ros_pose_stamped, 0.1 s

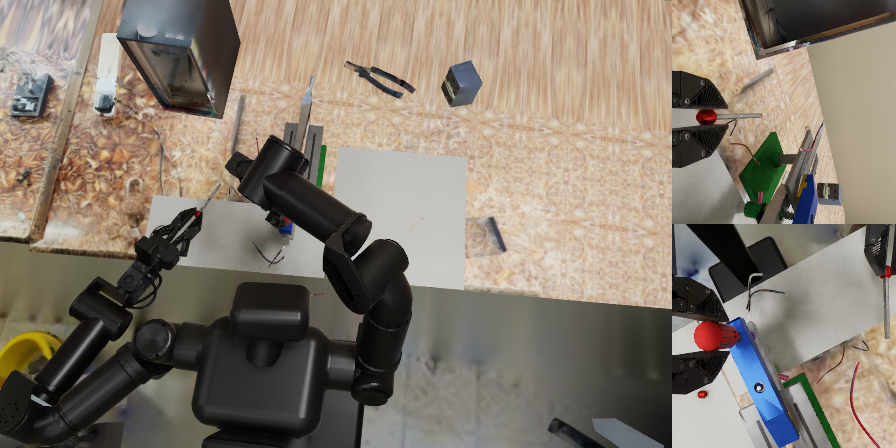R 335 23 221, 1 3 -100, 90 -44 -1, 30. L 336 269 125, 87 -38 -30, -43 -90 -11, 15. Camera -20 -146 1445, 28 3 -96, 13 -99 0
right_pose: {position: {x: 0.3346, y: 0.0229, z: 0.2215}, orientation: {x: -0.850, y: -0.527, z: -0.009, w: 0.009}}
right_gripper: {position: 0.0297}
left_pose: {position: {x: 0.3357, y: 0.2689, z: 0.1249}, orientation: {x: 0.780, y: -0.210, z: 0.583, w: 0.089}}
left_gripper: {position: 0.0154}

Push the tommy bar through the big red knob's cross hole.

right_pose: {position: {x: 0.3349, y: 0.0230, z: 0.2217}, orientation: {x: -0.850, y: -0.527, z: -0.009, w: 0.010}}
right_gripper: {position: 0.0000}
left_pose: {position: {x: 0.3411, y: 0.2625, z: 0.1559}, orientation: {x: 0.740, y: -0.276, z: 0.607, w: 0.094}}
left_gripper: {position: 0.0000}
